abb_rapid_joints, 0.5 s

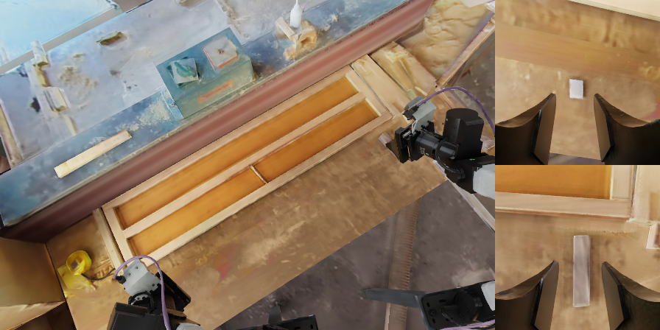R joints -2 100 49 12 -21 -16, 429 -192 57, 73 33 -59, 41 -91 0, 47. L joints 66 76 38 -23 19 30, 146 468 55, 48 29 -83, 52 -85 1, 42. Camera 135 205 899, 34 1 -94, -18 -98 -8
T_ROB_R: MoveAbsJ [-1.7,100.2,48.7,12.2,-20.7,-16.3], vmax, fine, tool0;
T_ROB_R: g_MoveTo 46.7;
T_ROB_L: MoveAbsJ [66.3,75.8,37.9,-22.9,18.9,29.6], vmax, fine, tool0;
T_ROB_L: g_MoveTo 42.2;

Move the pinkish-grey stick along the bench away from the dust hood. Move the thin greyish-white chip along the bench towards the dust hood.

T_ROB_R: MoveAbsJ [-2.0,102.5,47.9,14.3,-21.3,-16.4], vmax, fine, tool0;
T_ROB_R: g_MoveTo 46.1;
T_ROB_L: MoveAbsJ [66.2,76.9,35.5,-19.5,19.0,29.7], vmax, fine, tool0;
T_ROB_L: g_MoveTo 43.3;
